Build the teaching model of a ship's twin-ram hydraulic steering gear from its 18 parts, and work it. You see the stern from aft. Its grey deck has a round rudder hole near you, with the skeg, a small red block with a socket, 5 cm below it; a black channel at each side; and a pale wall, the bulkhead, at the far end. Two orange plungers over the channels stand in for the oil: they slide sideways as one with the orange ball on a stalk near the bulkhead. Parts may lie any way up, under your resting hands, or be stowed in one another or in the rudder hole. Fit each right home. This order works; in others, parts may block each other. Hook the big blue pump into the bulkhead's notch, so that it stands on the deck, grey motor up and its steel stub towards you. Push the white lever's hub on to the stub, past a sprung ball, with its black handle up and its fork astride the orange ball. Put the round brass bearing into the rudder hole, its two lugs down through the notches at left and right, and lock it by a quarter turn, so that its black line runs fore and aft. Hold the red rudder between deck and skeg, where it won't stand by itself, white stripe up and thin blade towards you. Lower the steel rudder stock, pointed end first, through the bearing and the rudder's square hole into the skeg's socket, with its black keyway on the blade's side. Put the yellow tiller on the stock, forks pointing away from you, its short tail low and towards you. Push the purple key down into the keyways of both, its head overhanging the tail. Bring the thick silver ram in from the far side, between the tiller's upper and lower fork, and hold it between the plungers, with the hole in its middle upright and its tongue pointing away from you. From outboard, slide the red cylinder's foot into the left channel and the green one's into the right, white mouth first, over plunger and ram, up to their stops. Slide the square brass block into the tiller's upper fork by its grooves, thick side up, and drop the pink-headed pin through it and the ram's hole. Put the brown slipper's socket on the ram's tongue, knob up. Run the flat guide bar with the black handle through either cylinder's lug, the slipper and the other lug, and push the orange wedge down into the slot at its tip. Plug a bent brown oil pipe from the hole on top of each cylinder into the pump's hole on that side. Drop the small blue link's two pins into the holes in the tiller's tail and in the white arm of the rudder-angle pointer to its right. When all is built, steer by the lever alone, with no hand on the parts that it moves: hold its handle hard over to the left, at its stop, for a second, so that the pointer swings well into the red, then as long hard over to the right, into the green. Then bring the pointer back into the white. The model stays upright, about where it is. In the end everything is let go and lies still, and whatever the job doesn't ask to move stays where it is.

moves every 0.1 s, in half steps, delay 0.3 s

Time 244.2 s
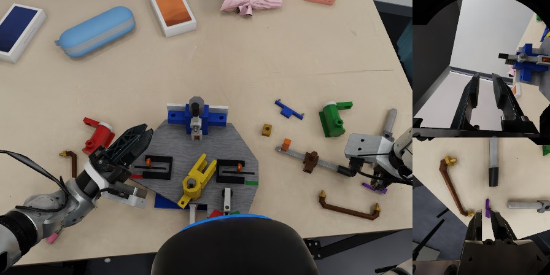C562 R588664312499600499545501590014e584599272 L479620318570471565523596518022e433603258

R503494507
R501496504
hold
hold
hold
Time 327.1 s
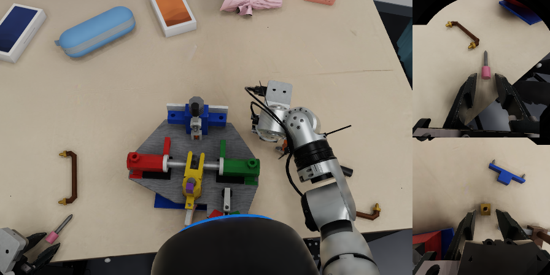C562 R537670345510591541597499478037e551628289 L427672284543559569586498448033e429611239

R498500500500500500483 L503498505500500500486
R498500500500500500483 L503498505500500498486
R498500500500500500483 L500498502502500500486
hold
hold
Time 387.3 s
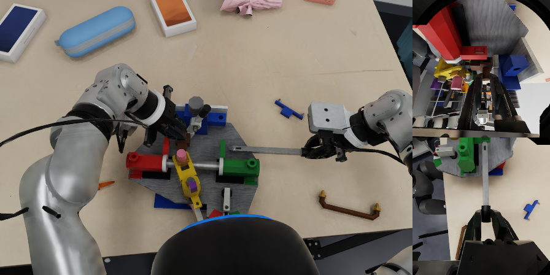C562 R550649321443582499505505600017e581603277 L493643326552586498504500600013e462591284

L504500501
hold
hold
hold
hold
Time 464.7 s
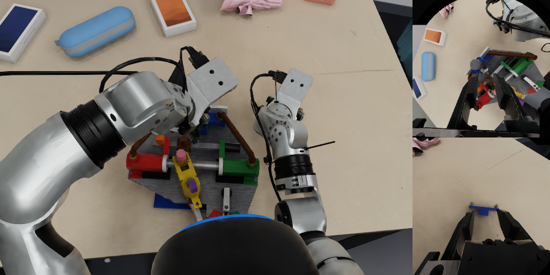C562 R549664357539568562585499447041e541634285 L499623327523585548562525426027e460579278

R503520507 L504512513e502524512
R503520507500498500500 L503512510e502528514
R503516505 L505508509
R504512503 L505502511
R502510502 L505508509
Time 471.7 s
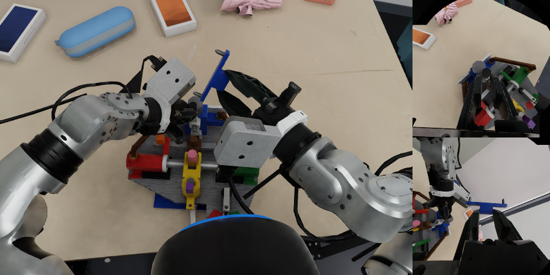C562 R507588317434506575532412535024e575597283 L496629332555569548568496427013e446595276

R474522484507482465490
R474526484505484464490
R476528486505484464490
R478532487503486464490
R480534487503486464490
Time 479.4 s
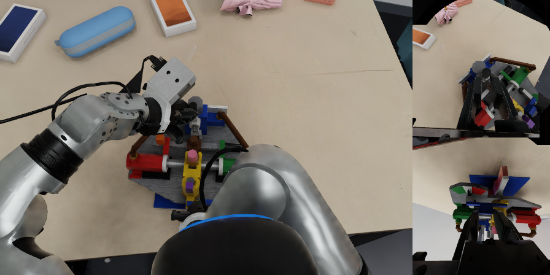C562 R503648296508575565400507504039e516580280 L496629332555569548568496427013e446595276

R499456480
R504442484495502505500
R511446492488502510500
R521450509481504519500
R526454516479502521500
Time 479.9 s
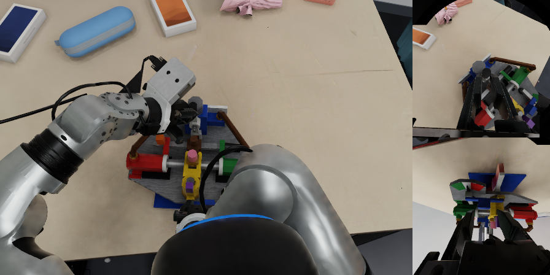C562 R503642294507575566400505506041e521576279 L496629332555569548568496427013e446595276

R531456523478502525500e634464495
R531458523478502523500e632478485
R533462523476502525500
R533462525474502529500
R534460527476502529500
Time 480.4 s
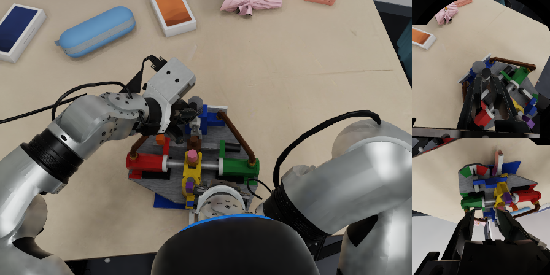C562 R509632298498584554401489513041e542568280 L496629332555569548568496427013e446595276

R535462525474502529500
R533464523474502529500
R533464523473504531500
R532464519473504532500
R530464514473504534500
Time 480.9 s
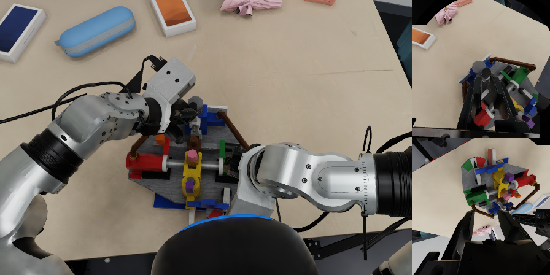C562 R518624304477591534408468524041e570574274 L496629332555569548568496427013e446595276

R529466510475506535500
R525468508475506535500
R522470501474506537500
R520470499473506536500
R519470495473506536500
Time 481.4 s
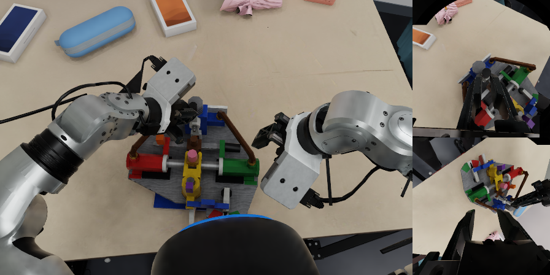C562 R526619308459589520419455537041e579581270 L496629332555569548568496427013e446595276

R515472492474506537500
R512474488474506539500
R509476483474506539500
R503478476474506537500
R499478476479506535500
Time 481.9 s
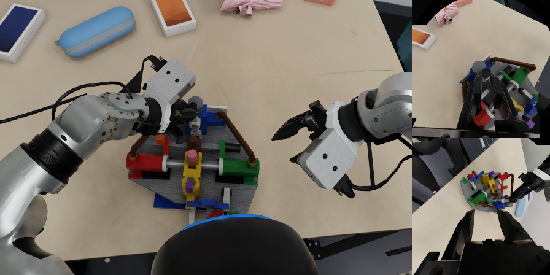C562 R532616307439579505435446554041e582585267 L496629332555569548568496427013e446595276

R497482479484502526500
R493484481489500521500
R493486481490500517500
R493488481489500519500
R493488481489500519500
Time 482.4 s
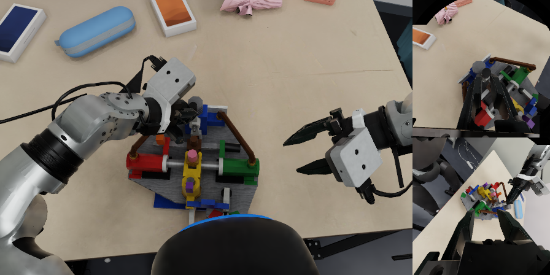C562 R534614303423563497452444567041e585588263 L496629332555569548568496427013e446595276

R493488481491500517500
R492488487496500512500
R491488495499498508500
R492490499
R494490501
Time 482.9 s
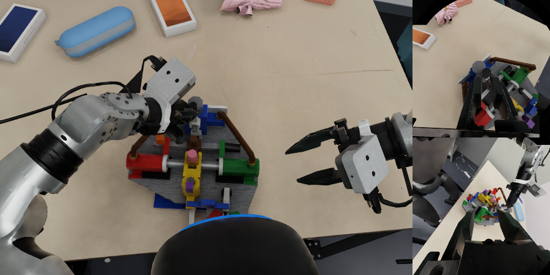C562 R534614299416554494459445573041e586590261 L496629332555569548568496427013e446595276

R496488501
R496488501
R496490499
R496492499
R498496500
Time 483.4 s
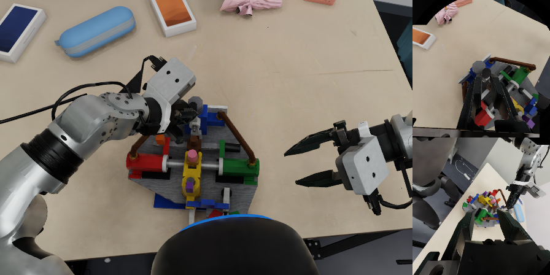C562 R533614298415553493460445573041e586590260 L496629332555569548568496427013e446595276

hold
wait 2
L496502499500500484490
L490502501500500470490
L488502500500502458490
L488502500500502458490
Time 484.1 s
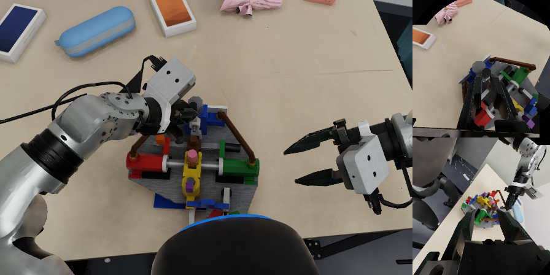C562 R533613298415552493460444573041e586590260 L496629332556568548568495427013e445596275

L494502501500502474490
L494502501500500474490
L492504501498500469490
L494504501500500472490
L494504501498500471490
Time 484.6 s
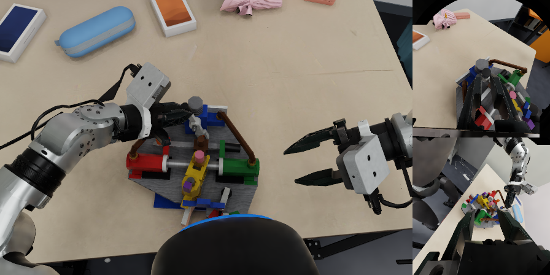C562 R533613298415552493460444573041e586590261 L493630332571552547564478427013e441602271

L492506501497500465490
L492506501498500471490
L498504500498500484490
hold
L500504500
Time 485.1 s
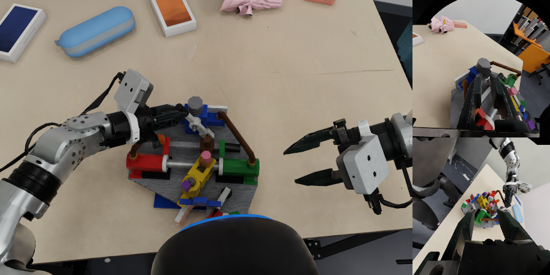C562 R533613298415552493460444572041e586590261 L491631332581535547558464427013e439607269

L498504500
L500504500
L500504498
L500504498
hold
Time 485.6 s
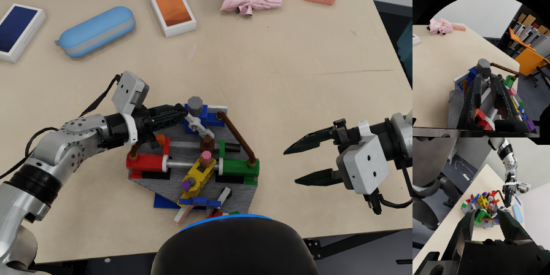C562 R533613298415552493460444572041e586590261 L491631332583531547556462426013e439608269

hold
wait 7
L504500499504498517490
L510496499508496529490
L516496498508496544490
L516496498507500548490
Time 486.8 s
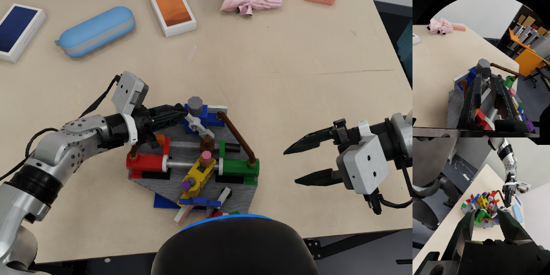C562 R533613298415552493460444572041e586590261 L491631332582531547557462427013e439607269

L516498498505500549490
L516498500503502549490
L516500500503500549490
L516500500503500549490
L516502500503500549490
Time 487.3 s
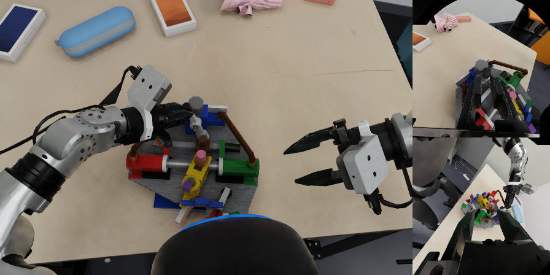C562 R533613298415552493460444572041e586590261 L495629332567555550567485427013e442600272

L514502500503500549490
L514504500501500547490
L514506500501500547490e556480530
L514506500502498545490e559484529
L512506502502498543490
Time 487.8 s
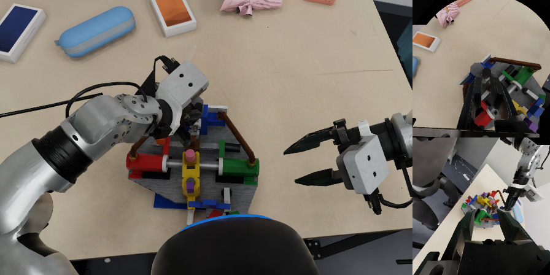C562 R533613298415552493460444572041e586590261 L498629332543575551567512426013e450593278

L508504501500500530490
L508506501500498528490
L508506501501498533490
L506506501502498529490
L504504501500500514490
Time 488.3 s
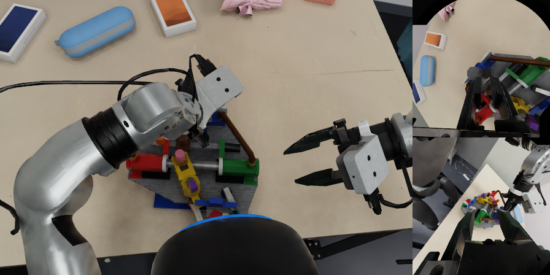C562 R533613298415552493460444572041e586590261 L501630331521583552561531427013e461589283

L506504501
L506504501
L506504501
L506504501
L506504501
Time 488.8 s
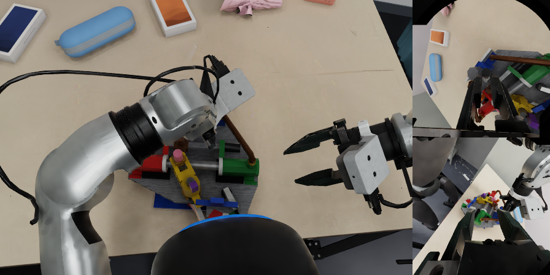C562 R533613298415552493460444572041e586590261 L501630331509584553557539428014e466588284

L506504501
L506504501
L506504501
L506504501
L506502501
L506504501
L506504501
L506504501
L506504501
L506502501
L506504501
L506504501
L506504501
L506504501
L506504501
L506504501
L506504501
L506504501
L506504501
L502502500500502486490
L500500500500504472490
L498498500498504459490
L494494501498502457490
L492494503498502457490
L490494501500502458490
L496496501500502474490
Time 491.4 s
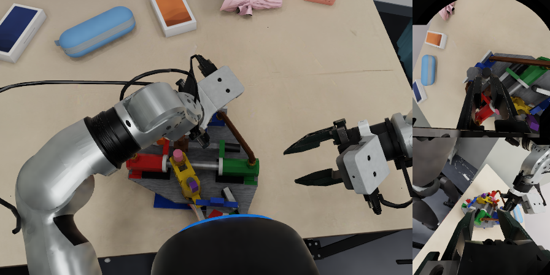C562 R533613298415552493460444572041e586590261 L501630332524582552562529427013e460590282

L496496501500502474490
L492498503500502470490
L496496501500502474490
L494496501502502474490
L492498501500502470490
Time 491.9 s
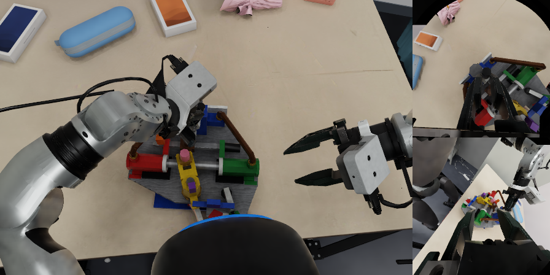C562 R533613298415552493460444572041e586590261 L498629332546572551568508427013e449595278

L494498501500502474490
L498498502502502488490
hold
hold
hold
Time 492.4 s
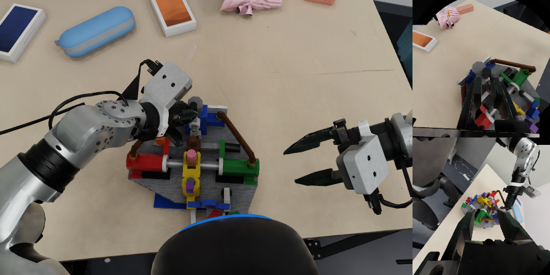C562 R533613298415552493460444572041e586590261 L496629332558563551568496427013e444599274

hold
L500500500500500500519
L500500500500500500519
L502498500500500500515
L505484505507500497500
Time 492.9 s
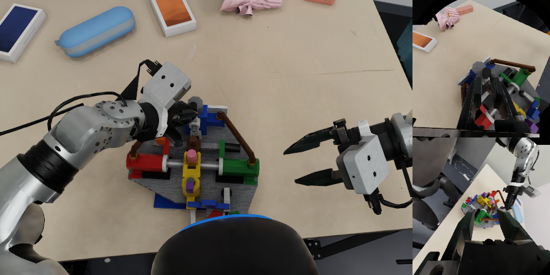C562 R533613298415552493460444572041e586590261 L496630332559563551568495427016e443599274

L491468493507500497500
L477454480
L454454469
L446460466
L445468472
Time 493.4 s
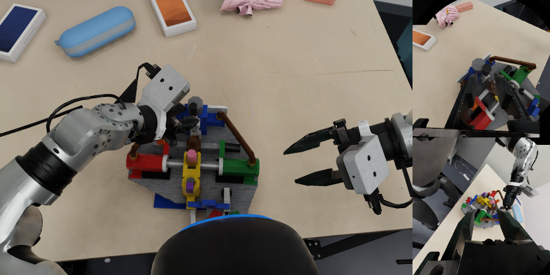C562 R533613298415552493460444572041e586590261 L493628330557563552569497428031e442598272

L453474477
L458480482
L462482486
L469486489
L475488492
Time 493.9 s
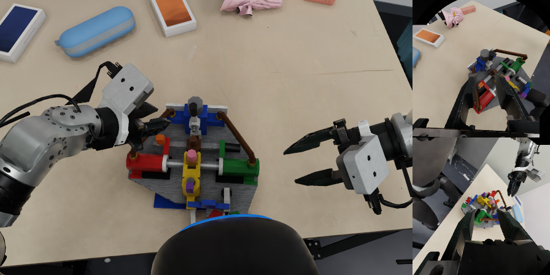C562 R533613298415552493460444572041e586590261 L481622324559563551569495427031e436595263

L479488495
L482488497
L482490499
L482490499
L482490497
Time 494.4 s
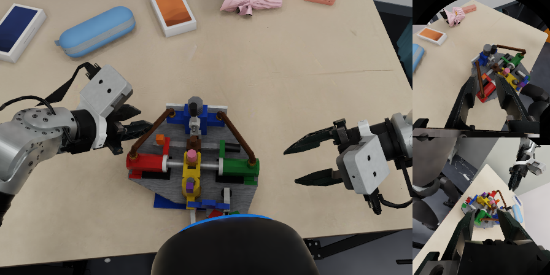C562 R533613298415552493460444572041e586590261 L476620322559563550568495427031e434593259

L486494498
L492496501
L496496501
L496498501
L496498501
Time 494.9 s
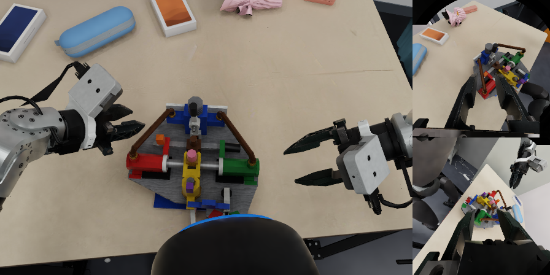C562 R533613298415552493460444572041e586590261 L474619321559563550568495427031e434593258

L496498501
L496498501
hold
hold
hold
hold
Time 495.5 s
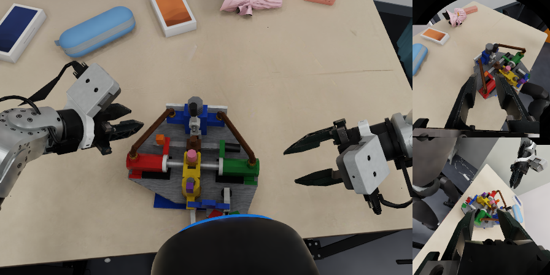C562 R533613298415552493460444572041e586590261 L473618322559563551568495427031e434593258

hold
hold
hold
hold
hold
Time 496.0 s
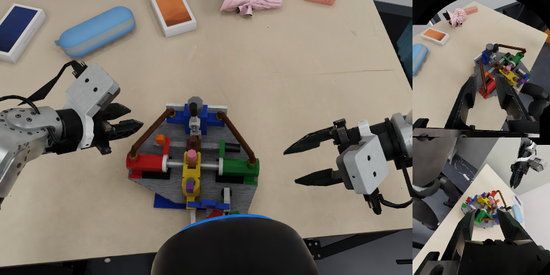C562 R533613298415552493460444572041e586590261 L473618322559563551568495427031e434593258

hold
hold
hold
hold
hold
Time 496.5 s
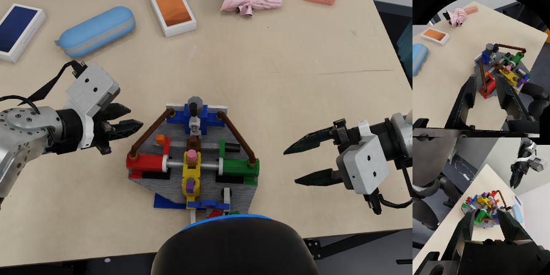C562 R533613298415552493460444572041e586590261 L473618322559563551568495427031e434593258

done
